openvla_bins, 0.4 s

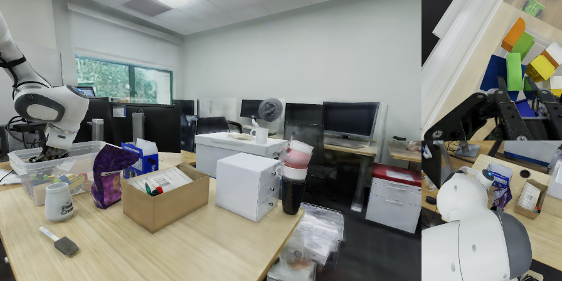R -608 122 745, -52 82 25, 17 -18 97, 28. Camera 360, 3 -98 -19

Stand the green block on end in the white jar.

128 128 128 127 128 127 0
